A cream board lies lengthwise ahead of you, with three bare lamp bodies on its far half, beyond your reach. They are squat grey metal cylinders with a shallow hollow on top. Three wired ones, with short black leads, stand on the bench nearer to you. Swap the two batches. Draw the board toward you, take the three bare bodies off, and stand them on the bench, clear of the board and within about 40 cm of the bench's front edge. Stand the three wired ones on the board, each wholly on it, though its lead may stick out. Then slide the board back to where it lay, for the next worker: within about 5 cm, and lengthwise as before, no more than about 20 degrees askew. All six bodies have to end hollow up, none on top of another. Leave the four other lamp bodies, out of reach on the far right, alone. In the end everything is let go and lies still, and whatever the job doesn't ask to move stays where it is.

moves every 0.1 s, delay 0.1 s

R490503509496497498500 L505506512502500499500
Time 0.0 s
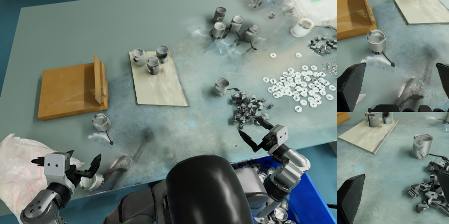C565 R577643299443529577581502559082e575653238 L438625275512558581599494489082e445627210

R481506518492494497500 L509512525504501497500
R467511530486490495500 L518523540503502495500
R459515537482488494500 L522532549501502494500e495519526
R453519541480487493500e522482559 L527537555498504494500e495509521
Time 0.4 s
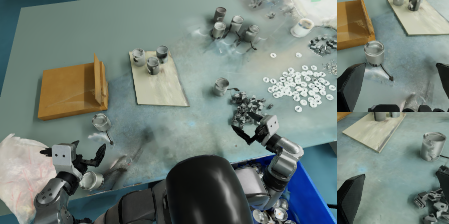C565 R569644307438538568575505566082e579651246 L441628285513550585599492489082e443633218

R452523541477488495500 L529536558498504494500
R452525540477490497500 L528531562498504494500
R453524541480492498500 L526532561496503494500
R454525541483495499500 L525535560493502494500
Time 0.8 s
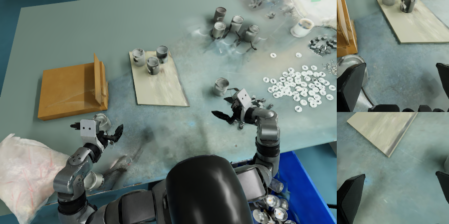C565 R550649325431556546564518575082e580645271 L451640309523550583597483484082e441636232

R456524542487498500500 L523537558492501495500
R456523543490501502500 L523539557490502495500
R456520545494502504500 L523540556490502495500
R460515543497503505500 L520533552492501496500
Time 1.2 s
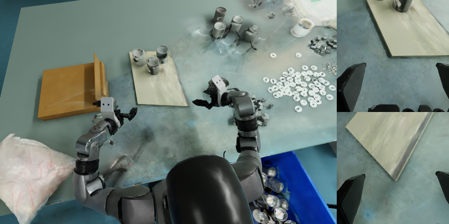C565 R535656338429560536562530573082e570642285 L459651328529555579595474484082e442638249

R466512541500504504500 L515530548493500497500
R473507531501503503500 L511519537496501498500
R480504524502502502500 L507513528498501499500
R489497515503501501500 L503501517
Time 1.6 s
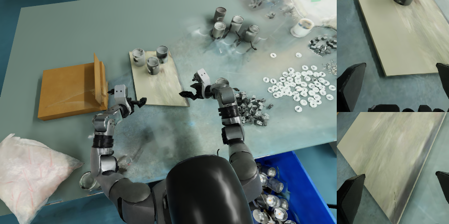C565 R523663351427558537564536568082e558640292 L465664344533561572593466486082e449638264

R494493509503500501500 L502495510
R496490506504499501500 L502489506503501501500
R495488505504499501500 L505486506504501500500
R495487505504499501500 L505487506504501500500
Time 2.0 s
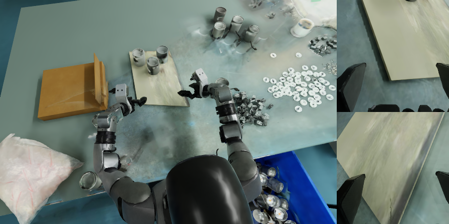C565 R522664352428558538564536567082e556639293 L464666345532562571593466488082e451638267

R495487505504499501500 L504486506504502500500
R495487505504499501500 L504486505504502500500
R495487505503499501500 L503487505504502500500
R495488504503499501500 L504486506504501501500
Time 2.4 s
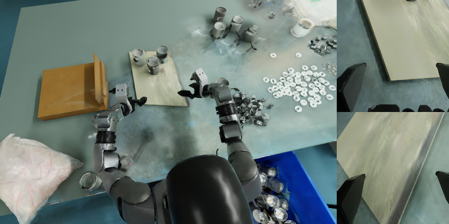C565 R522664352428558538564536568082e556639293 L464666345532562571593466488082e451638267

R495488504504499501500 L503486505504501501500
R495487504504499501500 L503486505504501501500
R495488504504499501500 L505485505505502500500
R496490504503499501500 L504486505504502500500
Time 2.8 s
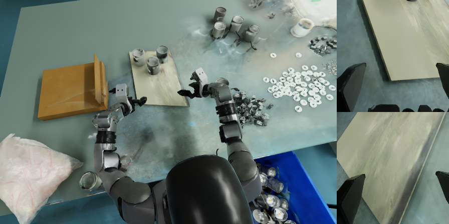C565 R522663352427557538564536568082e556639293 L464666345532562571593466488082e451638267

R496489504503499501500 L503486505504502501500
R496490504503499501500 L503487505504502501500
R496489504503499501500 L503486506504501501500
R496489504503499501500 L503486506504501501500
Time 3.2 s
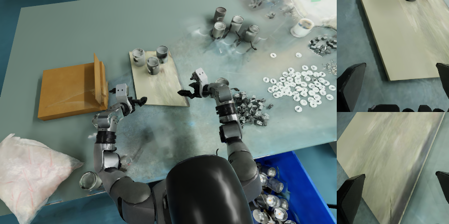C565 R522664352427558538564536568082e556639293 L464666345532562571593466487082e451638267

R495489504503499501500 L503486506504501501500
R495488504503499501500 L504486505504502500500
R495488504504499501500 L504486505504502500500
R495488504504499501500 L504486506504502500500
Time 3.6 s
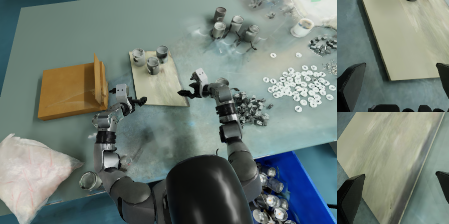C565 R522664352427558538564537567082e556639293 L464666345532562571593466488082e451638267

R495488504504499501500 L503486506504501501500
R496489504503499501500 L503486506504501501500
R496489504503499501500 L504486505504502501500
R496489504503499500500 L505486505505502501500
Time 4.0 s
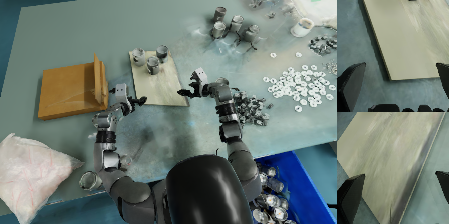C565 R522664352427557538564536568082e556639293 L464666345532562571593466488082e451638267

R496489504503499501500 L505485505505502500500
R496489504503499501500 L504485506505502500500
R495488504503498501500 L503486506504501500500
R496488504504499501500 L503486506504501501500
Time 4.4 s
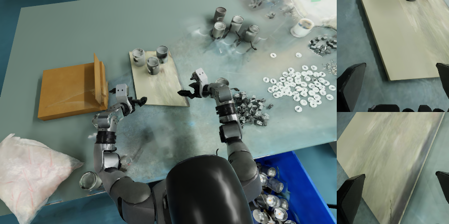C565 R522664352427558538564537567082e556639293 L464666345532562571593466488082e451638267

R496488504504499500500 L503486506504502501500
R495487505504499500500 L504486506504502501500
R496489504503499500500 L504486505504502500500
R496489504503499501500 L504486505504501500500
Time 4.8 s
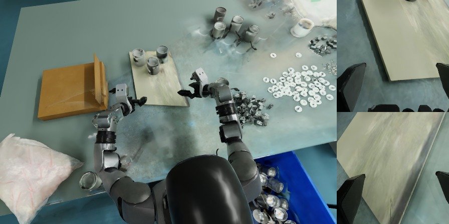C565 R522664352427557538564536568082e556639293 L464666345532562571593466488082e451638267

R495489504504499501500 L504486505504502500500
R495489504504499501500 L503486505504501501500
R496489504504499501500 L504487505504502501500
R496489504503499501500 L504486505504502501500
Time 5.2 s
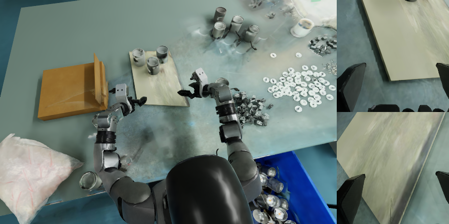C565 R522664352427557538564536568082e556639293 L464666345532562571593466488082e451638267

R496489504503499500500 L504486505504502501500
R496489504503499500500 L504486505504502500500
R496489504503499501500 L504486505504502501500
R495488504503499501500 L504486506504502501500
R495488504504499501500 L503486506504501501500
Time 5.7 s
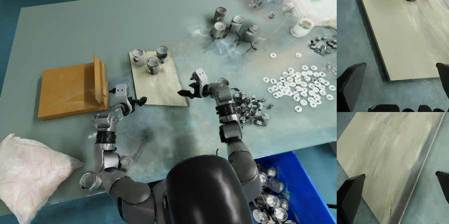C565 R522664352427558538564537567082e556639293 L464666345532562571593466488082e451638267

R496488504504499501500 L504486506504501501500
R495488504504499501500 L504487505504501500500
R496489504503499500500 L504486505504502500500
R496490504503499500500 L504486505505502500500
R496490504503499501500 L504486505505502500500
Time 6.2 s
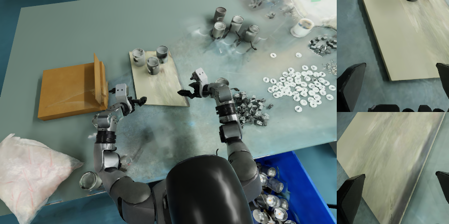C565 R522663352427557538564536568082e556639293 L464666345532562571593466488082e451638267

R496489504503499501500 L504486505504502501500
R496488504503499501500 L504485506504502501500
R496488504504499501500 L504486506504502501500
R496488504504498500500 L504486505504501500500
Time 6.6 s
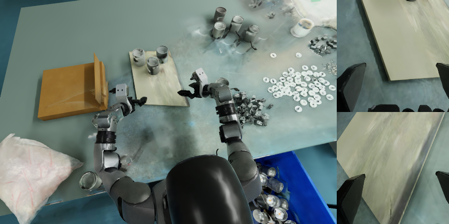C565 R522664352427558538564537567082e556639293 L464666345532562571593466488082e451638267

R496488504504499500500 L504487505504501500500
R496489504503499500500 L504486506505502501500
R495489504503499501500 L504487505504502501500
R495490504503499501500 L504487505504502500500
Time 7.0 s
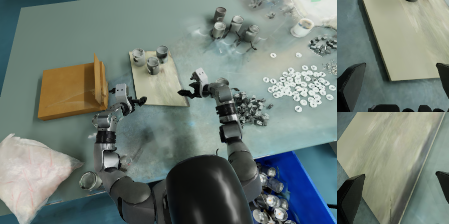C565 R522664352427557538564536568082e556639293 L464666345532562571593466488082e451638267

R495489504503499501500 L504487505504502500500
R495488504504498501500 L504487505504502500500
R495488504504499501500 L503487505504501501500
R495488504504499501500 L503486505504501501500
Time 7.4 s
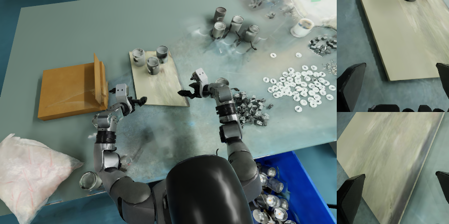C565 R522664352427558538564537568082e556639293 L464666345533562571593465487082e451638267

R496488504503499500500 L504486506504501501500
R496490504503499500500 L504487505504502501500
R496490504503499501500 L504487505504502501500
R495489504503499501500 L504486505504502500500
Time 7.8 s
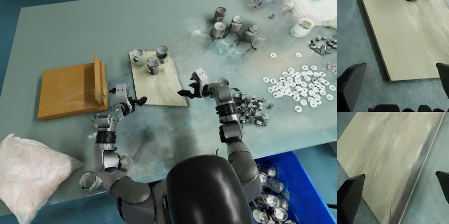C565 R522664352427558538564536568082e556639293 L464666345532562571593466488082e451638267

R495488504503499501500 L504486505504502500500
R495488504503499501500 L504486505504502500500
R495488504503499501500 L503487505504501501500
R495488504504499501500 L503487505504501501500
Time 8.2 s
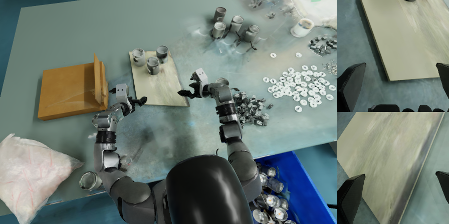C565 R522664352428558538564537567082e556639293 L464666345533562571593466487082e451638267

R494499507504499500500 L502497508504501501500
R493509510504499500500 L503507511505502500500
R490514509503499500500 L506511512505502500500
R487511507504499500500 L510510511504502501500
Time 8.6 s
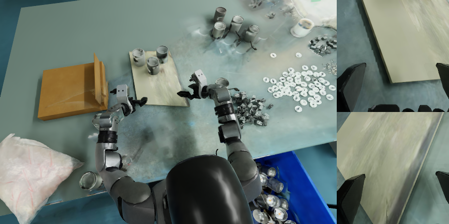C565 R522668353428558538564537567082e555639293 L465669346533562572593465487082e452639267

R479502502504499501500 L519501509504501501500
R474497497503499500500 L525497507502501502500
R471496492 L531496504
R472496490 L534497502
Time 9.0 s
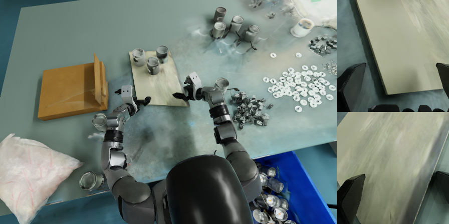C565 R515671353428557541565533568081e551641292 L469672349530560574594469488082e455642269

R471497489 L535497501501503499500
R468495487500496502500 L537495501501505497500
R470495487499495504500 L536495499501507496500
R471494486498493506500 L536495498500509494500
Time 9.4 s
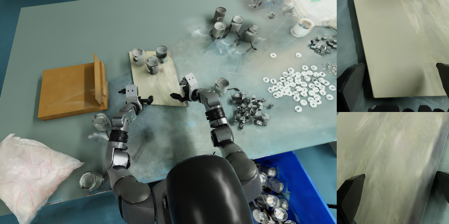C565 R514671353434559546571528565082e549643291 L469672350521561576596473494082e457643269

R472494486498492507500 L535494498501510494500
R472494486498491507500 L535494498501511493500
R472494486497491507500 L535493498501510493500
R472494486497491507500 L535494498500511493500
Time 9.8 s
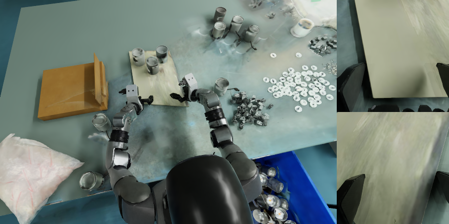C565 R514671353435559547572527564082e549643290 L469672350520561576596474495083e458643269

R472494485497492506500 L535493498500511493500
R472494485497492506500 L535493498501511493500
R472493486497492506500 L535493498501510493500
R472493486497491507500 L535493498501510493500
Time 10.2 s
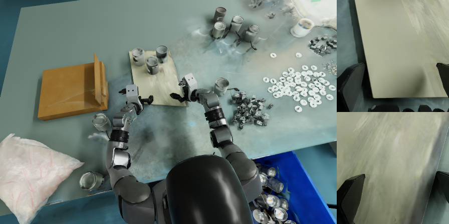C565 R514671353435559548572527564082e549643290 L469672350520561576596474495083e458643269

R472493486497491507500 L535493498501511494500
R473488480498491507500 L535487493501511494500
R475483474497491507500 L535481488501511493500
R477481463498489507500 L537478479502511493500
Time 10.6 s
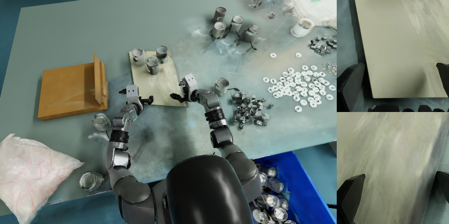C565 R515671352435560547572528564082e550645289 L470672349520562576597475495083e457644268

R479482455498487508500 L536477473503511493500
R479481450501484509500 L535477466505512493500
R480482448501482509500 L534478462506512493500
R481483446501482509500 L533479460507512494500
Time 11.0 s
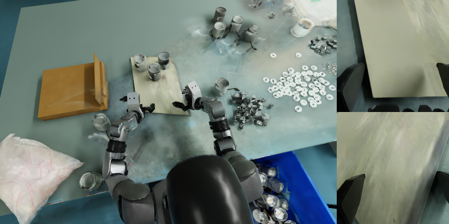C565 R517671340433561543569530566082e554651282 L472672338522565573596474494083e454648261

R482484445500482510500 L533480459507512494500
R483484445501482510500 L531479459507512494500
R483485445500482510500 L531481459507511494500
R483484445501482510500 L530480460508511494500
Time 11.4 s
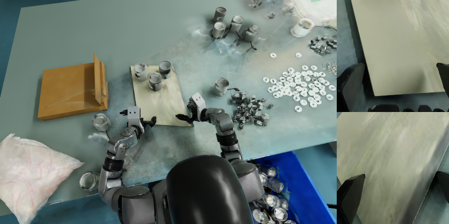C565 R520671326428559536562531572082e561655273 L475672323524564573596474491083e452652247

R485485444500482510500 L529480459508511494500
R486485444500481510500 L529481459508511493500
R486485444500481510500 L529480459508511493500
R487486444500482510500 L528481460508511493500
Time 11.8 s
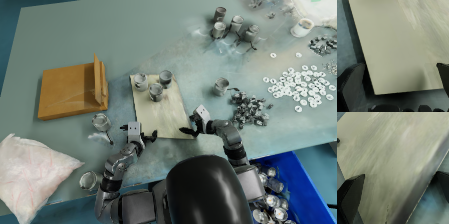C565 R523671311424558528554532578082e567657262 L477672308526563573596474489083e452652232

R488487444500482510500 L527482460508511494500
R488486451500484510500 L526481467509511494500
R488487457500485510500 L526482472508511494500
R486487470499488509500 L524482485507510494500
